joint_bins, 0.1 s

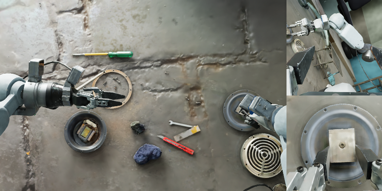R joints -61 55 12 77 -26 -21 -51, 424 -324 47, 28 17 -94, 87 -45 18, 39. L joints 46 -41 17 -77 -74 33 70, 361 70 334, 1 -100 1, -42 1 91, 83. Camera 136 -5 1332, 24 2 -97, 8 -100 0

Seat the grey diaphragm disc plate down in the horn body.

126 123 131 139 130 121 122 0 128 128 128 128 128 128 128 205
